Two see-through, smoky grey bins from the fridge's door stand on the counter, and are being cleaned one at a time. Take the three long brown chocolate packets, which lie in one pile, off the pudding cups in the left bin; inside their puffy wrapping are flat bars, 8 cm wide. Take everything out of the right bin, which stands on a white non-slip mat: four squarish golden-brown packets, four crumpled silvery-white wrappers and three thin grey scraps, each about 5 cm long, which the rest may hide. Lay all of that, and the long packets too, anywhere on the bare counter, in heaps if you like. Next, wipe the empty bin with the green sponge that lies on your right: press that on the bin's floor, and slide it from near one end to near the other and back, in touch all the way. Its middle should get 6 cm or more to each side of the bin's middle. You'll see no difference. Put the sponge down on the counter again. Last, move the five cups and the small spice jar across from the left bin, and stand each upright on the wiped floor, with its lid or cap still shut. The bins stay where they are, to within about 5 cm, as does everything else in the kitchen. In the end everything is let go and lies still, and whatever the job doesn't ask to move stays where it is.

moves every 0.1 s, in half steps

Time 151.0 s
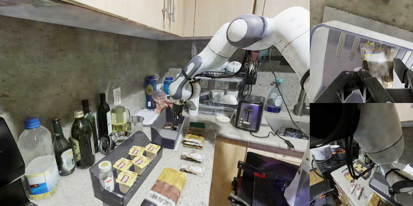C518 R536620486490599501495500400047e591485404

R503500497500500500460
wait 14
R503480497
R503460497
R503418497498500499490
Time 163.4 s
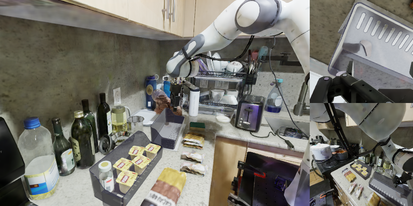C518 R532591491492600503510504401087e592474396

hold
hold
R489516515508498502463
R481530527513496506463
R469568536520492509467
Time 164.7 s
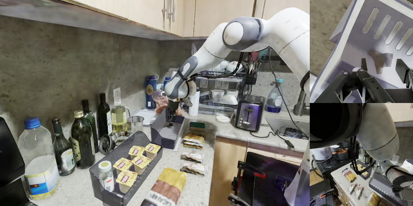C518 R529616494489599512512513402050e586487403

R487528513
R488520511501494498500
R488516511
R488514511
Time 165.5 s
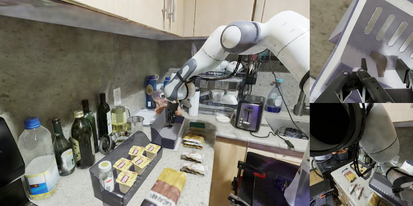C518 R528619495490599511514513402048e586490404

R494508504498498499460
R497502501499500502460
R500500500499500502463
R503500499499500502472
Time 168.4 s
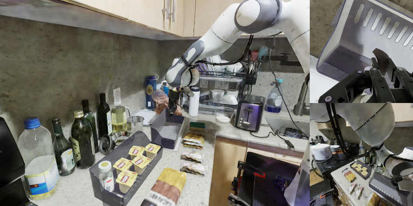C518 R529598485489599512507513401019e591473393

R566472319507540504490
R574472312508542502490
R580468309507542504490
R580466309504542506490
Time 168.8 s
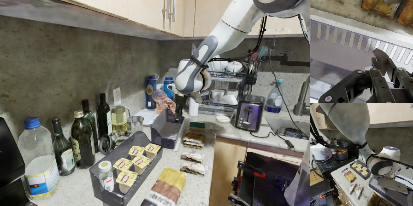C518 R536598461491598515490514402018e595461380

R579478311504542506490
R577490317504540508490
R564524344504536508490
R551554370501530509490
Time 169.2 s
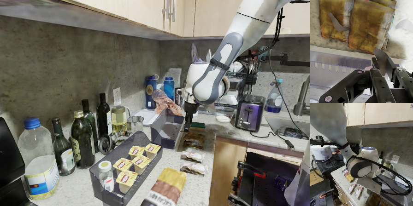C518 R546601437494598517475515405018e600454369

R534572414501522509490
R521580450502516507490
R509570478503512505490
R504560493501510503490
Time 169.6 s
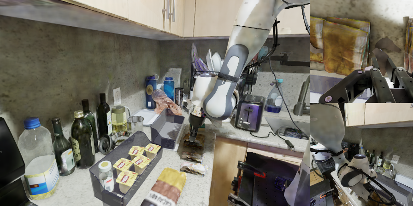C518 R549610428493598517470514406018e597456370

R504544495500508500490
R503530497500508500490
R504518495498508499490
R508512490497508497490
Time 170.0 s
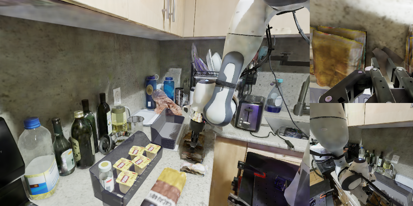C518 R551617427495599515469513406018e592459374

R505506491496508499521
R505506491496508499520
R505506491496508499520
R504502495498506499512
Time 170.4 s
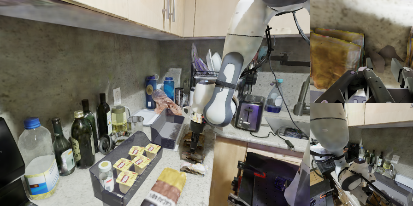C518 R552618426496599514469512406037e592460374

R503498497500506500500
R501496498500506500500
hold
hold
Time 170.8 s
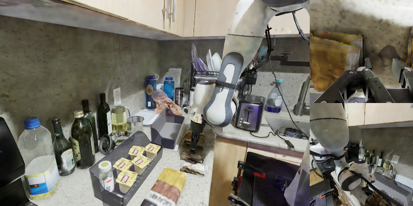C518 R552618426496599514467512406038e592460374

R500496500
R500496500
R500496500
R500496500
R500496500
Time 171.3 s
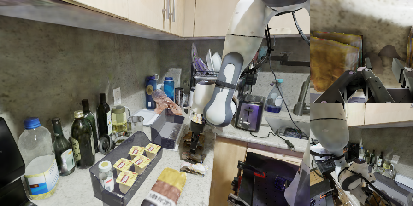C518 R552618426496599514466512407038e592460374

R500496500
R502496501
hold
hold
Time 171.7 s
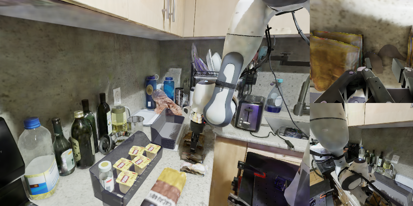C518 R552618426496599514466512407038e592460374

hold
hold
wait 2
R503482497498500499540
R504462495498500499540
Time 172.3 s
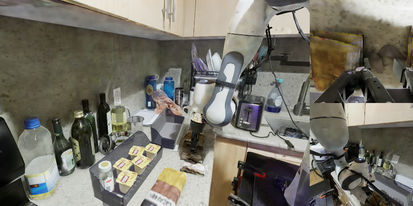C518 R552617426497599514466512407046e593459373

R508424501496500499540
R513390506496498499537
R524386544494496500528
R533390580491492501519
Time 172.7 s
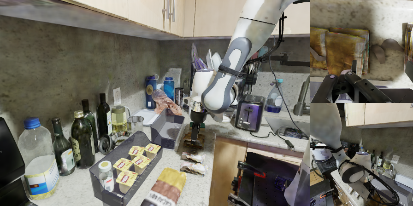C518 R554605429499599512466511407081e602453368

R542426623491488503510
R541460657490486505500
R539492675488486504500
R536512685489484503500
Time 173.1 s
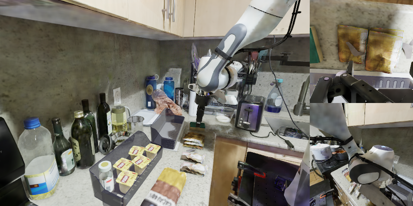C518 R563594449497600508469506405087e608452369

R530526685487484502500
R522532682487484502500
R513534664488486504500
R506534647490488505500
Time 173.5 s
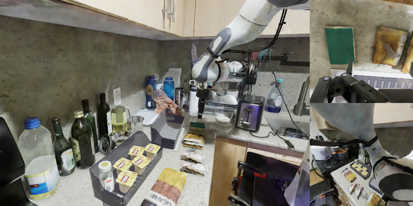C518 R570593473497600503474502403087e605458381

R497532617494490506500
R491528592496492507500
R484526568498492508500
R482522555500494506500
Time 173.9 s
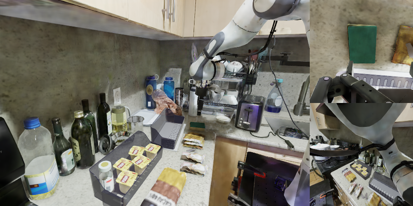C518 R571594484497600501476500403087e603464389

R481520538500494506500
R483520526500496506500
R486520518500496506500
R489520515498496506500
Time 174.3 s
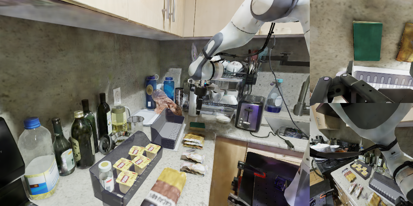C518 R571594487496600502477501403087e602465390

R489520515498496506500
R489522513498496506500
R492520512498496506500
R494516511
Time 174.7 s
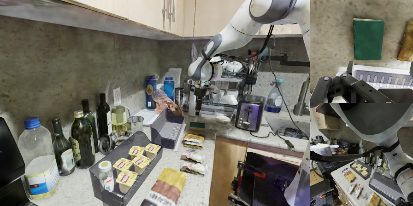C518 R570596488494600501478500402087e602466392

R496508507
R497500503
R497496501
R499496497
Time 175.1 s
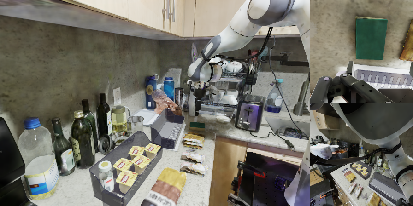C518 R569597489494600501479500402087e602467393

R501496498
R501498496
R501498496
R501498496
R501498496
R501498496
R501498496
R501498496
R501498496
R501498496
R501498496
R501498496
hold
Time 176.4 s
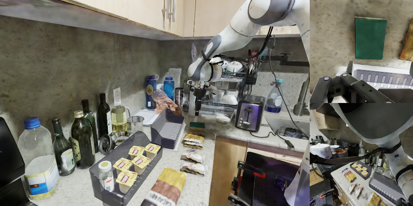C518 R569597488493600501479499402087e603467393

hold
hold
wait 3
R509516505499502496500
R520530511499502491500
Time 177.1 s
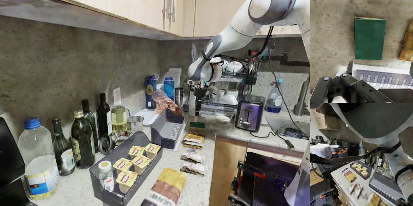C518 R569597488494600501479500402087e602467393

R527562521500504487500
R530592531502504486500
R522604537506504489500
R511604537505502491500
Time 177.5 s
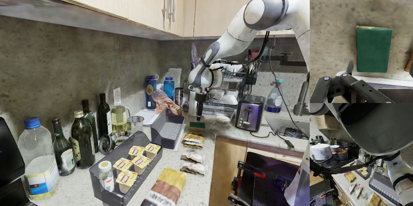C518 R573607489496600502478501402087e601471397

R504592533504502493500
R501578530502502494500
R499560523
R498548518
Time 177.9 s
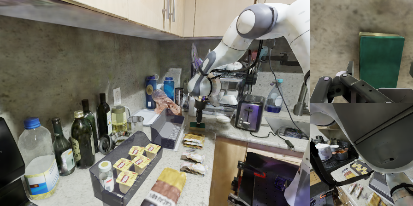C518 R574617490498600503478502402087e599477401

R498534512497502495500
R500526506495502496500
R498516506495502496460
R498510506495502496460
